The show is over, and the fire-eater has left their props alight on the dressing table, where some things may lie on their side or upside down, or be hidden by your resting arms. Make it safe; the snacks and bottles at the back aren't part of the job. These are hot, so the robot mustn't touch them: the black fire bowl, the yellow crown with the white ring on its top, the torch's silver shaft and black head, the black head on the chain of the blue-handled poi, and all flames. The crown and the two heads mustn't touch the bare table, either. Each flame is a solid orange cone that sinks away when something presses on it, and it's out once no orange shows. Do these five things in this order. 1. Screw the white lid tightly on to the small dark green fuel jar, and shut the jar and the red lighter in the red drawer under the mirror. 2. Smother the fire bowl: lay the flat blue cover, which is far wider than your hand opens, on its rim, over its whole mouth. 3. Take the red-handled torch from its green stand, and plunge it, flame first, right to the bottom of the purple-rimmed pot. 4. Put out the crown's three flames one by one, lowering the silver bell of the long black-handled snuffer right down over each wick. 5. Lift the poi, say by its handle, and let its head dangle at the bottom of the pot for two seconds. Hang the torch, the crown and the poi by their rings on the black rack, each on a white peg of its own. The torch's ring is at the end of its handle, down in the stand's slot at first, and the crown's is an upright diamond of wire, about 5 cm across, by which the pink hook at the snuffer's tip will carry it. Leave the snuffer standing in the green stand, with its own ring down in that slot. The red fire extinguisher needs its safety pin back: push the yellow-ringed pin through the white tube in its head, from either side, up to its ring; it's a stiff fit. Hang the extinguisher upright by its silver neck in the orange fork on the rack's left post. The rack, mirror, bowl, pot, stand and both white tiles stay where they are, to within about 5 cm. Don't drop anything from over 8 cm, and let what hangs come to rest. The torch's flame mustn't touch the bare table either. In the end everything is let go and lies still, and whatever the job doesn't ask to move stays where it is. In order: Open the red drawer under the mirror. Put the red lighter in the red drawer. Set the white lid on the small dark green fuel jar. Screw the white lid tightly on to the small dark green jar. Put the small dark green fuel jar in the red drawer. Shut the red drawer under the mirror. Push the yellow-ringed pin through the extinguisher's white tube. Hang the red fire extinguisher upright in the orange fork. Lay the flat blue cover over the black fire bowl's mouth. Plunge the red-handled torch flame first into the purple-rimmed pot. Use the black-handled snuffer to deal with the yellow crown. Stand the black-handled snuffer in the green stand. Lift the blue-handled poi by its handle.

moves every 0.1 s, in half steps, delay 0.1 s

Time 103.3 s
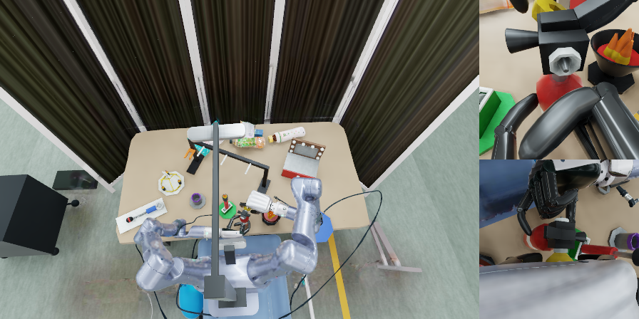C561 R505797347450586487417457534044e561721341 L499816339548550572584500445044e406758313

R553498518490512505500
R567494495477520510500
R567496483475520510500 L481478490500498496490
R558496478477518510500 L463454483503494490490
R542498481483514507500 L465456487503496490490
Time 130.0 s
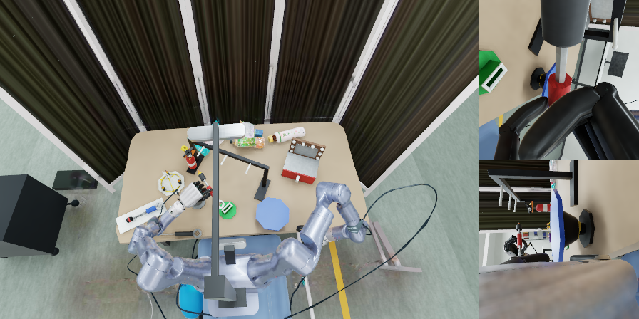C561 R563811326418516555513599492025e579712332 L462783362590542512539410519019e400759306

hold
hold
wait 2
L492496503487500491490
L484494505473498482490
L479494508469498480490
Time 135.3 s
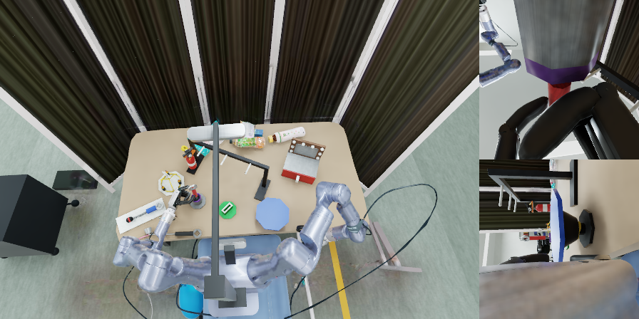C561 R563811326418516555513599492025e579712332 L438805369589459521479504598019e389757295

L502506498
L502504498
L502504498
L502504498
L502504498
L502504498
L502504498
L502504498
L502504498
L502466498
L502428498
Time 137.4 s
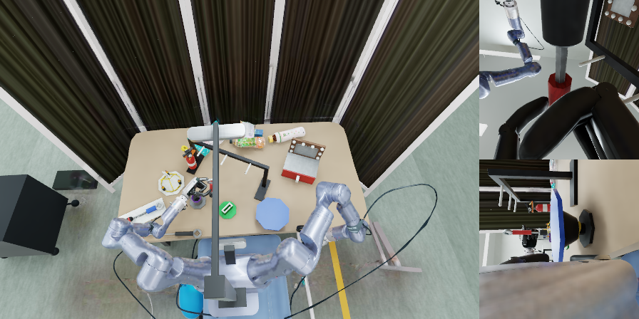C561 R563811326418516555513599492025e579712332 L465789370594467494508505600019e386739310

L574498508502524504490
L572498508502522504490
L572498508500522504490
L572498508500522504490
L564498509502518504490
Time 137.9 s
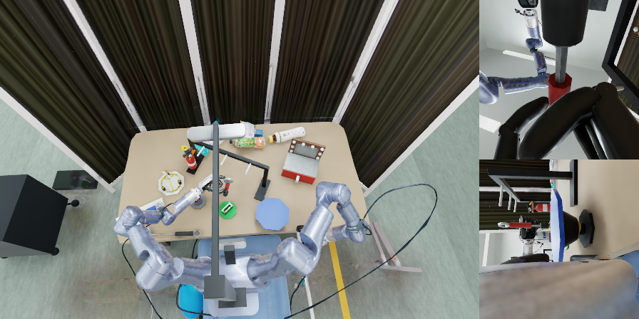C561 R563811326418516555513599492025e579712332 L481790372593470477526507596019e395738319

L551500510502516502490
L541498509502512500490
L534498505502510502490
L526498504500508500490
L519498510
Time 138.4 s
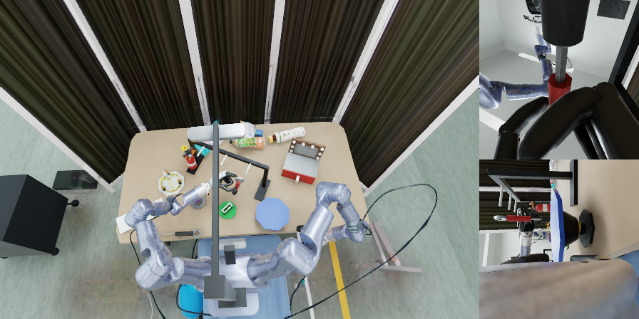C561 R563811326418516555513599492025e579712332 L492791373590473466537508593019e404738326

L515498511
L513496511500502500490
L513496511
L513496511502502498490
L513498509
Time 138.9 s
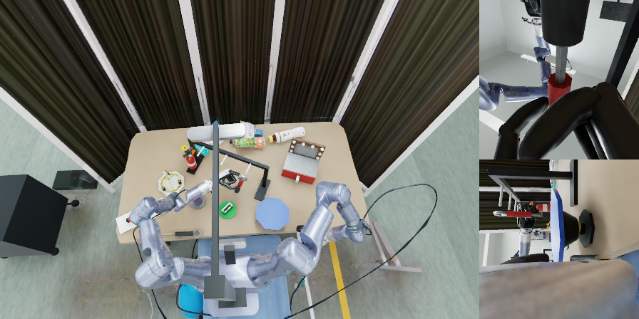C561 R563811326418516555513599492025e579712332 L495791376590474464539508592019e407738327

L510496505
L504494502
L502492502
L502492500
L502492500
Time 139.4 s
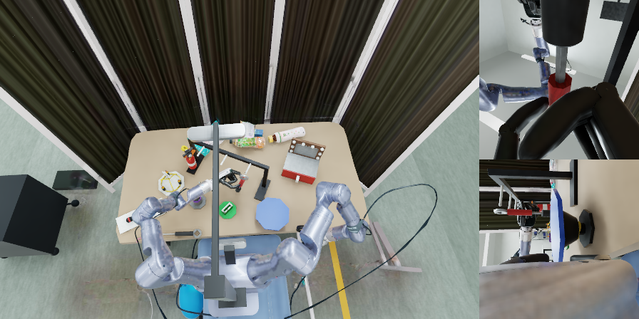C561 R563811326418516555513599492025e579712332 L496792377590474464539508592019e409739328

L502494500
L502494502
L502492502
L502492500
L502492500
L502492500
L502492502
L502492502
L502492502
L500494502
L500494502
L502492502
L502492500
L502492502
L502492502
L502492502
L502494502
L500494502
L502492502
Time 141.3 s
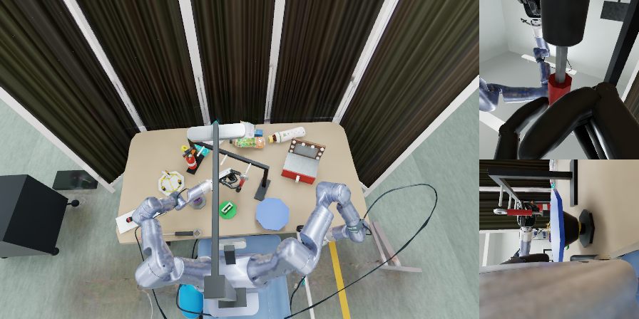C561 R563811326418516555513599492026e579712332 L497792377590474464539508592019e409739328

L502492500
L502492500
L502492500
L500492502
L500492504
L500492504
L509490513499494490490
L516490523498486480490
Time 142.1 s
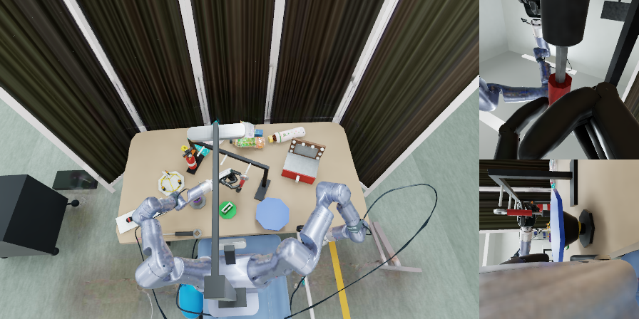C561 R563811326418516555513599492026e579712332 L497792377589473464539508592019e410740328

L520494530499490484490
L516498529501496492490
L510494521
L511498515
L511498517
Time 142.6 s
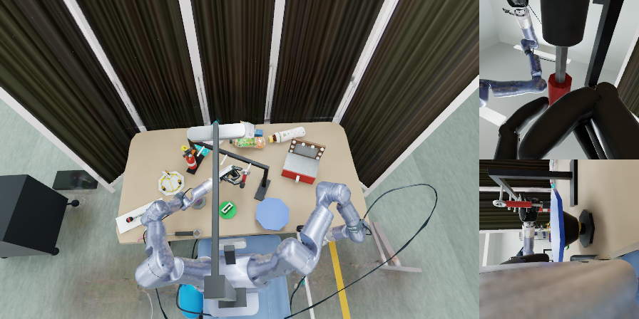C561 R563811326418516555513599492026e579712332 L500792384589466470534506594019e416746327

L509498515
L509496513
L507500509
L506504504
L506508504
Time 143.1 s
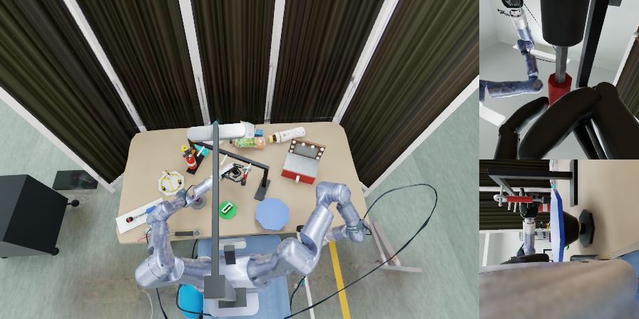C561 R563811326418516555513599492026e579712332 L501793387589466470534506594019e420749326

L506504502
L504498498
L502494498
L502494500
L502494500
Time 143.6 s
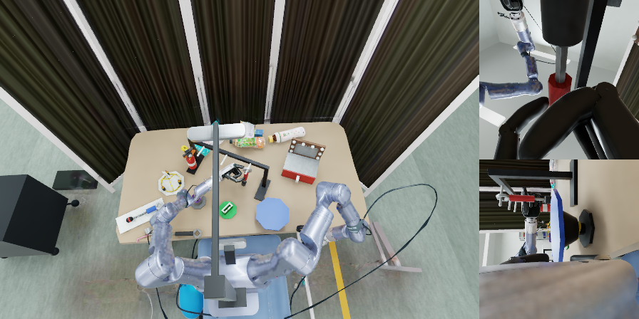C561 R563811326418516555513599492026e579712332 L502795388589466470534505594019e423751326

L502494500
L502492498
L502492498
L502492500
L500494502
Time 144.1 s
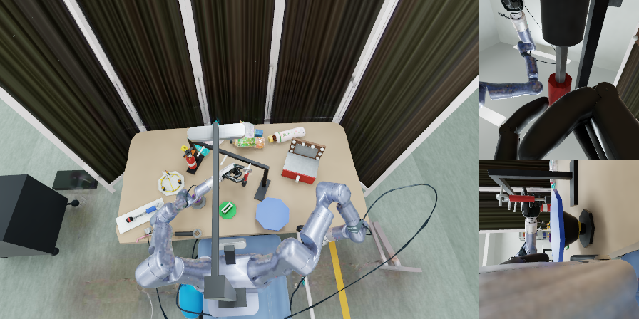C561 R563811326418516555513599492026e579712332 L502795387589466470534505594019e423751326

L500494502
L500492502
L502492500
L502494500
L502494500
L502494500
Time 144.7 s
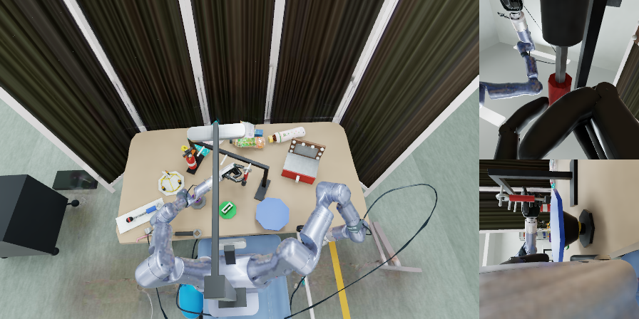C561 R563811326418516555513599492026e579712332 L502795388589466470534505594019e423751326

L502494498
L502492498
L502492500
L500492502
L500494502
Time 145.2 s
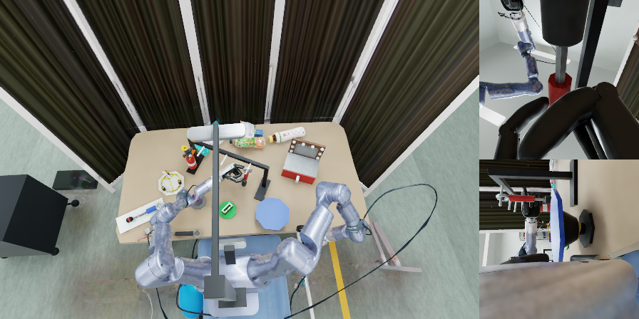C561 R563811326418516555513599492026e579712332 L502795387589466470534505594019e423751326

L500494502
L502494500
L502494498
L502492498
L502492498
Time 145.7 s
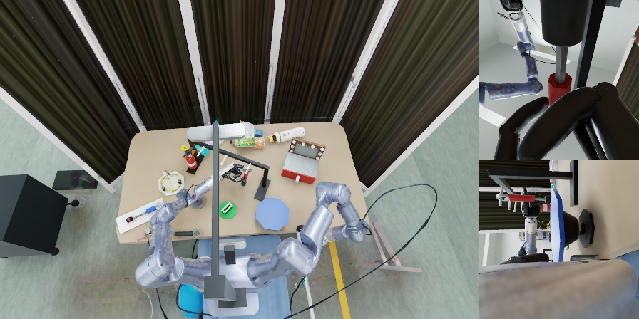C561 R563811326418516555513599492026e579712332 L502795388589466470534505594019e423751326

L500492502
L500494502
L500494502
L502494500
L502494500
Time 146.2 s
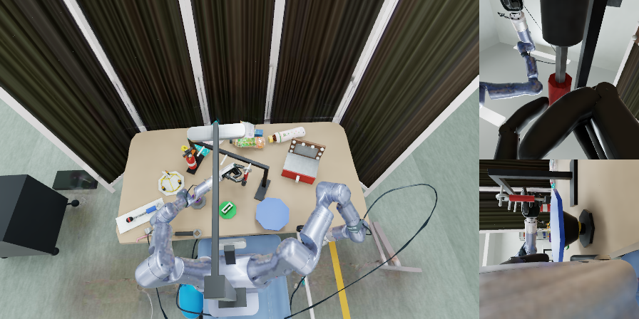C561 R563811326418516555513599492026e579712332 L502795388589466470534505594019e423751326

L502494500500500498528
L502494500500500498528
L502494500500500498517
L500492500500500498505
L500492502
L500492504
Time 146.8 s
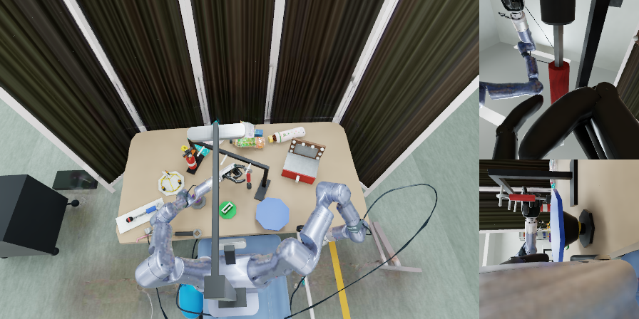C561 R563811326418516555513599492026e579712332 L502795387589466470534506594035e422750326

L500494502
L474484504502500502500
L445476510504498506500
L439474515504496506500
L440490497507494517500
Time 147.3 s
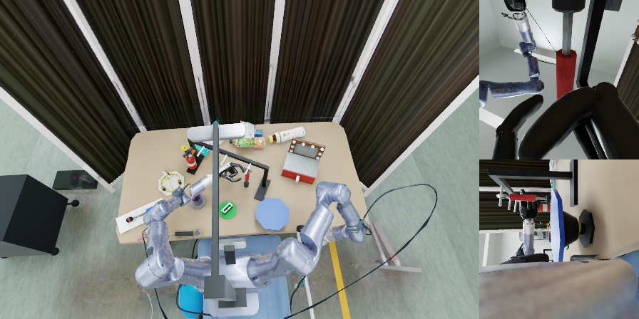C561 R563811326418516555513599492026e579712332 L496792388590469470533505594035e416746327

L437504481510494527500
L455496488503494514500
L461500487507492517500
L454512474512492529500
L444512472510488531500
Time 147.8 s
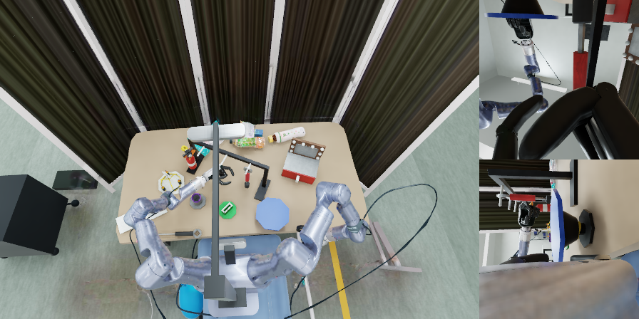C561 R563811326418516555513599492026e579712332 L483796384596493472528503596035e401735325

L448512472510488529500
L450512470508488527500
L448514470510488529500
L448512470510488529500
L448512470510488529500
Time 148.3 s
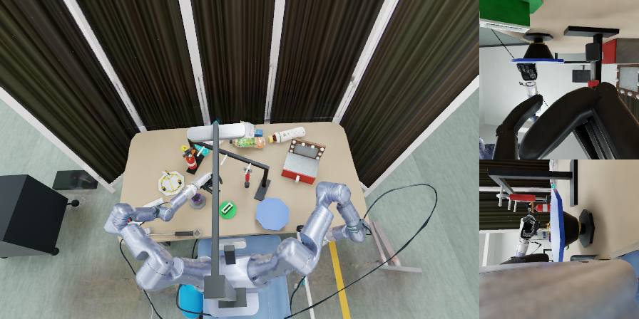C561 R563811326418516555513599492026e579712332 L469802375594527481520500598035e388728317

L448514466510488531500
L447514464510488531500
L467506481507492515500
L467506479505492514500
L456510467508490527500e498498498
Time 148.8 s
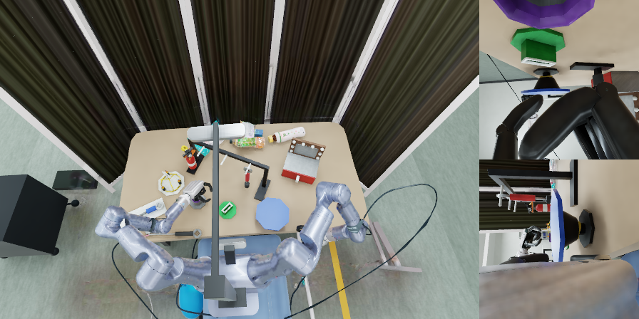C561 R563811326418516555513599492026e579712332 L458806367585552491513496599035e384725314

L466506473505492518500e500500500
L466506473505492518500
L455508462508492527500
L465508463503490518500
L465508465503490518500
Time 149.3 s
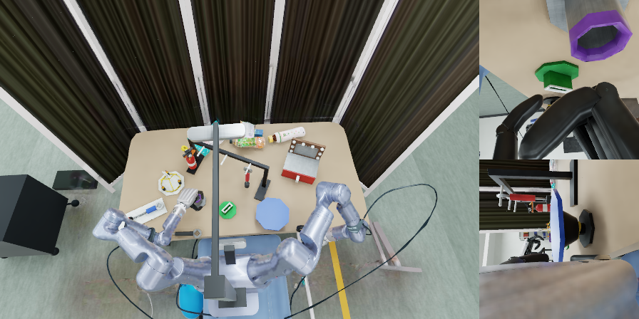C561 R563811326418516555513599492026e579712332 L447809357571570498509493599035e383727312

L457508459506492525500
L461508461504492520500
L463508461503490518500
L455510454504490524500
L463508461504492520500
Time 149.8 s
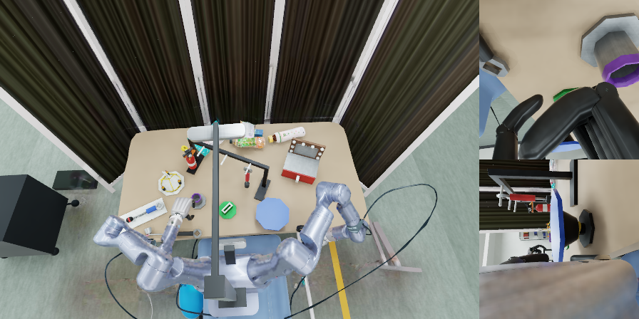C561 R563811326418516555513599492026e579712332 L437812347554584505505491599035e382734307

L465508461504492520500
L457510457506490525500
L463510459503490518500
L465508465503492518500
L464506467504492520500
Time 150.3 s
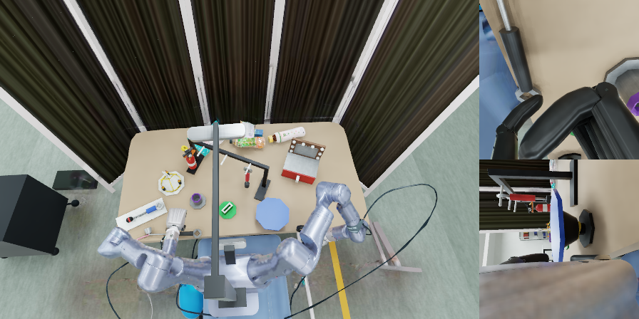C561 R563811326418516555513599492026e579712332 L427815336535593510502488599035e383745300

L470506470505492516500
L476506476503494512500e495522456
L483504485501496508500e489510457
L487502489502496506500
L487500491504496506500
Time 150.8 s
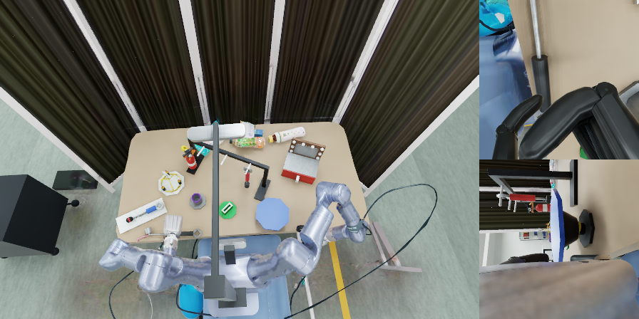C561 R563811326418516555513599492026e579712332 L421817329522597513500487599035e383751291

L487502491504496506500
L487502491502498506500e493504465
L487500491502498504500e491502461
L485500493502496504500
L486500495502496506500
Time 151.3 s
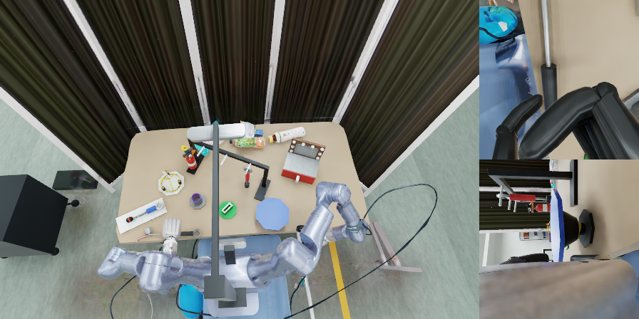C561 R563811326418516555513599492026e579712332 L418818326518597514499486599035e382753285

L492500497
Le499502486
L496498502e497500488
L496498502
L496496504
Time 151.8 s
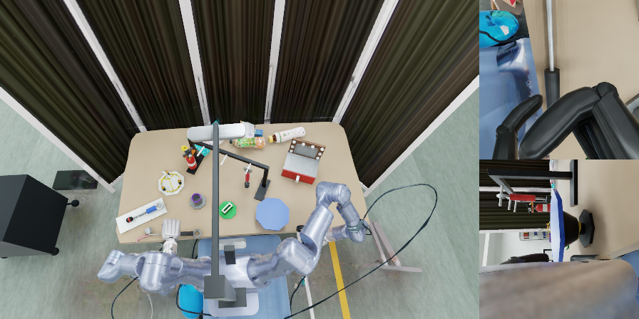C561 R563811326418516555513599492026e579712332 L417818325516598515499485599035e382753282

L496498504
L496498502
L496498502
L496498502
L496498502
L496498502
L496498502
L496498502
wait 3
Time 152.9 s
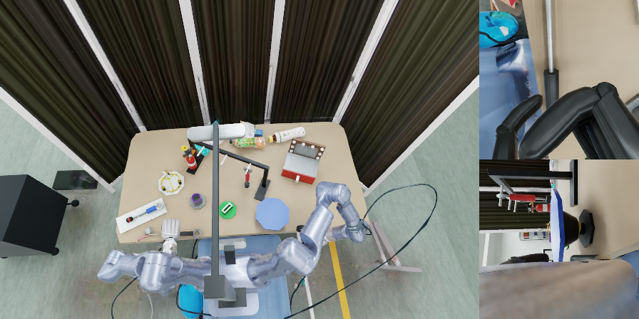C561 R563811326418516555513599492026e579712332 L417818326515598515498485599035e382754282

hold
L500518500
L500532500502500500500
L502536498
L502530498502500502500
L502518498
L504514498
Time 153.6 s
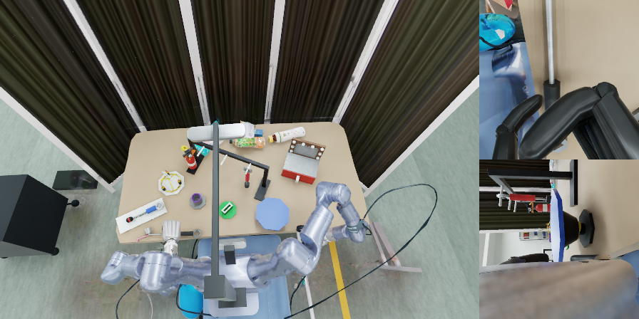C561 R563811326418516555513599492026e579712332 L416824326514598517498483599035e384756281

L504516500
L504518500
L504516498
L504516498
L504514498
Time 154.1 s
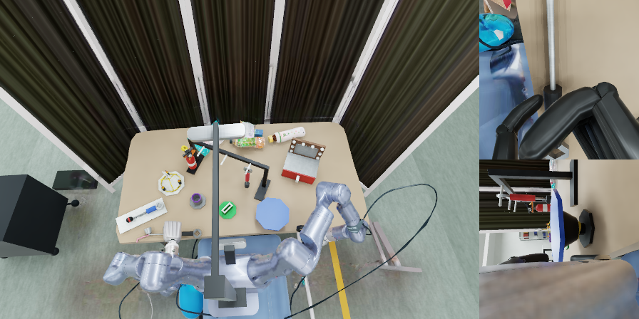C561 R563811326418516555513599492026e579712332 L416827326514597517498483598035e385758280

L502508498
L502504498
L504502498
L504502498
hold
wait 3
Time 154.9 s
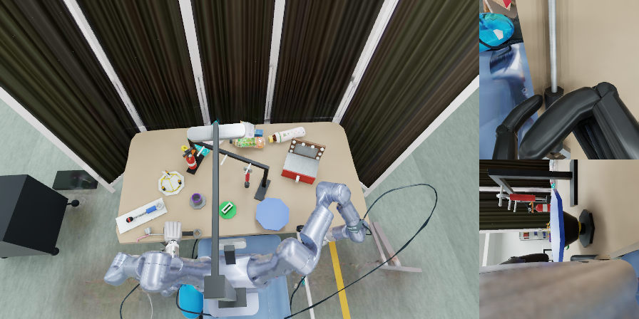C561 R563811326418516555513599492026e579712332 L417829326514597517498483598035e386758280

hold
hold
L500500500500500500461
L500500500500500500461
L500500500500500500487
hold
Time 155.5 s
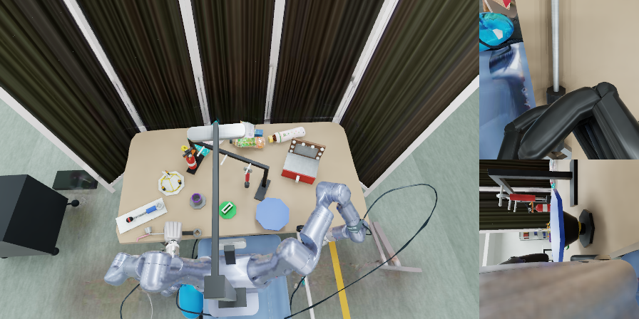C561 R563811326418516555513599492026e579712332 L417829326514597517498483598001e386758280

hold
hold
L494460506500498494500
L485422509501496490500
L460414523504490480500
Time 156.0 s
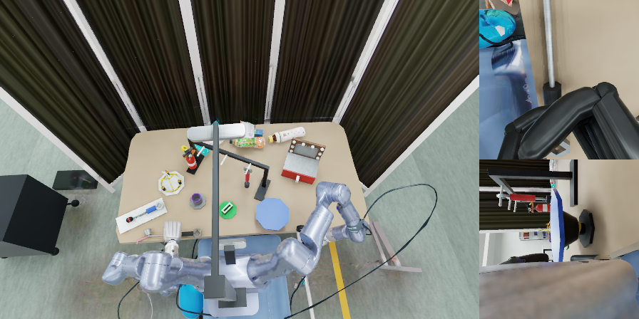C561 R563811326418516555513599492026e579712332 L416824326517597517497484599001e383754281

L444424530504486470500
L431430535504486470500
L433434535502488470500
L433434535502488470500
L433434535504488470500
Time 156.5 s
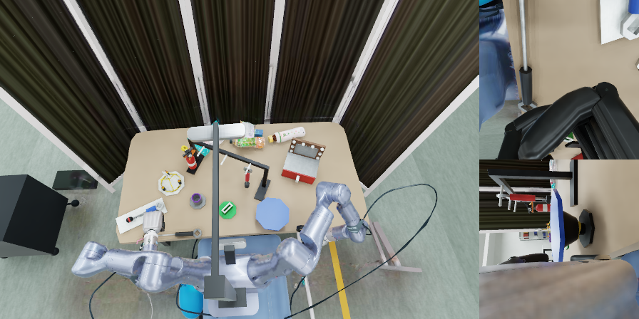C561 R563811326418516555513599492026e579712332 L403806334543587524479484596001e372727285

L431436535504488472500
L431436533502488474500
L433436533502488474500
L435438533502488472500
L445446534502486472500
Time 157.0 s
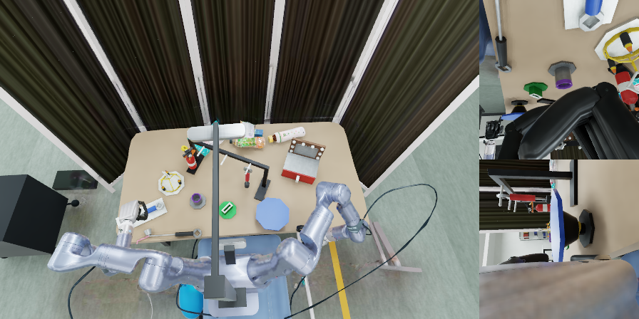C561 R563811326418516555513599492026e579712332 L388789342565568534462491592001e373697285

L453452533500486474500
L468458530500484472500
L472462530500484472500
L480470529498482472500
L484472529496482474500
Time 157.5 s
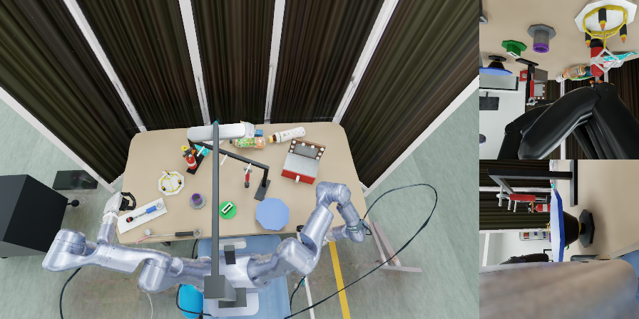C561 R563811326418516555513599492026e579712332 L378778350576547546446504584001e378684284

L490474527496482472500
L492476527496482472500
L494478528496480472500
L494478528496480472500
L496478528496480472500
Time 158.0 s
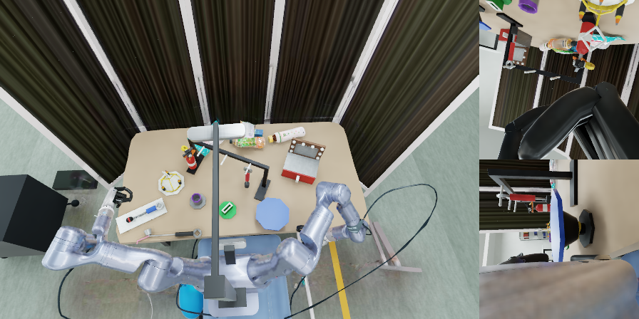C561 R563811326418516555513599492026e579712332 L376773357576526559435525572001e382679285

L496478526496482472500
L496476528496482472500
L494480526496482474500
L496482528496482472500
L496486526494482471500
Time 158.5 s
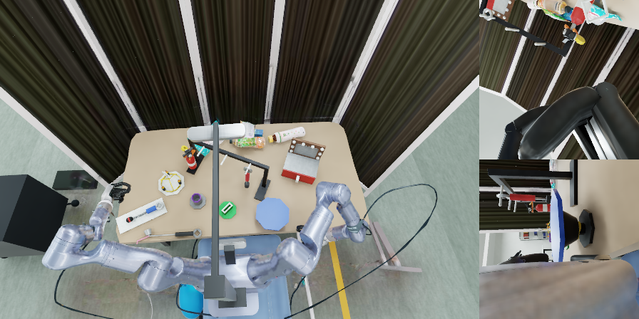C561 R563811326418516555513599492027e579712332 L375767364568507573433546558001e384676285

L496492526494482473500
L494496528496480474500
L496508528496480474500
L496516528496480474500
L496530528494478473500
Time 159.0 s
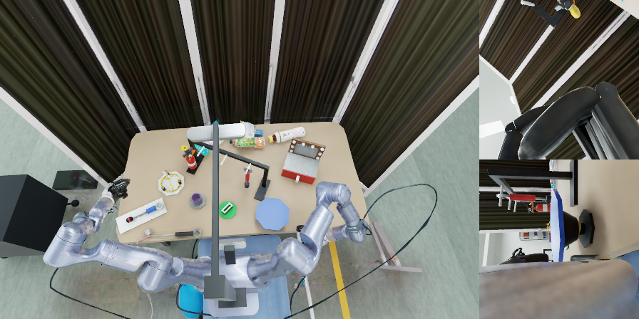C561 R563811326418516555513599492027e579712332 L373767371551493586438566542001e383677286

L496540530494478475500
L492548529494476475500
L488552531496476474500
L482556531496476474500
L478558528494478475500
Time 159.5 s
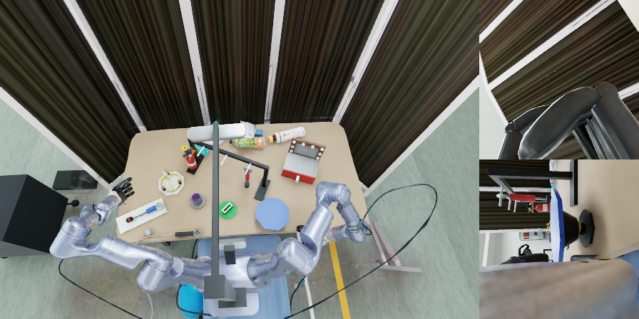C561 R563811326418516555513599492027e579712332 L369777379526487596449582525001e380686293

L489538515495490488500
L493532512499498492500
L481532515499488486500
L485534513497490488500
L491526513499494490500
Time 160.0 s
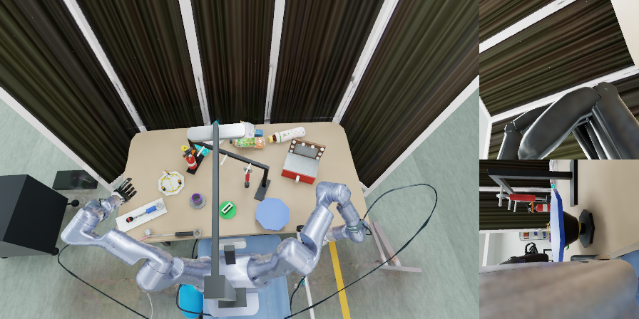C561 R563811326418516555513599492027e579712332 L363788383510487599459590516001e380694303

L495516508
L498512506500498496500
L494512506500494494500
L496514506498496496500
L496512506498498496500
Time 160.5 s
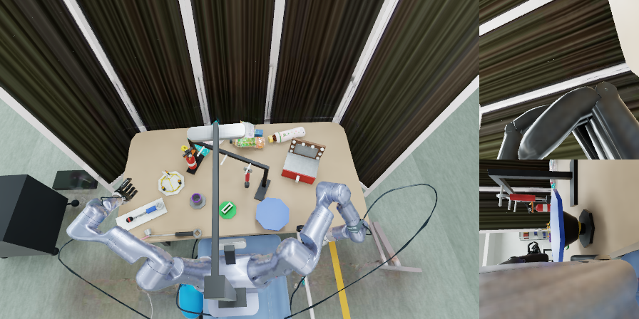C561 R563811326418516555513599492027e579712332 L361792385504487599464592514001e381699307

L498510506500498496500
L496512506500496496500
L496510506500496494500
L498506502
hold
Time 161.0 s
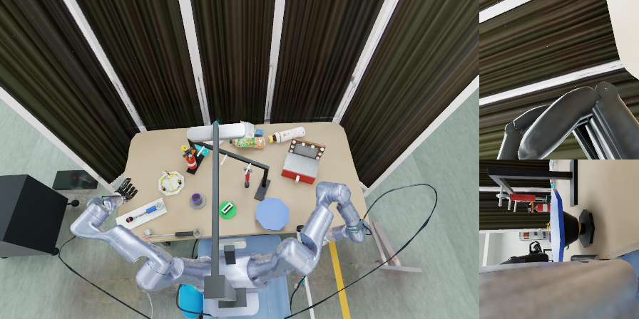C561 R563811326418516555513599492027e579712332 L359794386500487599467594513001e381702309

hold
hold
L505504488499510514537
L508510475498520526537
L500510468500518528521
L498510470500518528506
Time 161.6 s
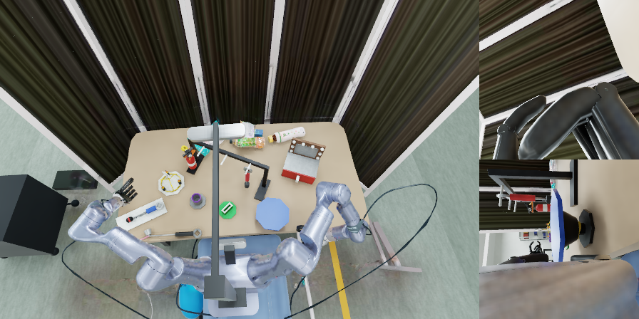C561 R563811326418516555513599492027e579712332 L361796383515489598456588517029e379702306

L498508472500514524500
L500508470500516524500
L500508470502514524500
L500508472502516526500
L502506474502518528500
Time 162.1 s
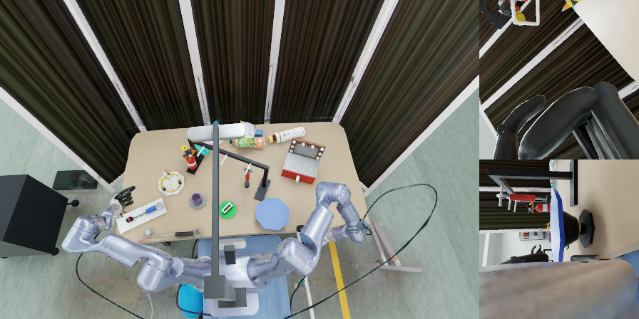C561 R563811326418516555513599492027e579712332 L362800374536496593438574527030e376703299

L506508472502520528500
L510510473500520528500
L514512471500522528500
L516510473500522526500
L518512469498522528500
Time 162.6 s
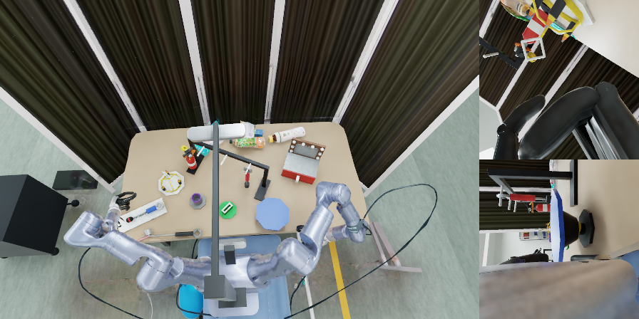C561 R563811326418516555513599492027e579712332 L364803367554509583427555541030e377703303

L520512469498522528500
L522512472498522526500
L524512472498522528500
L528512472498522528500
L530512470498522526500
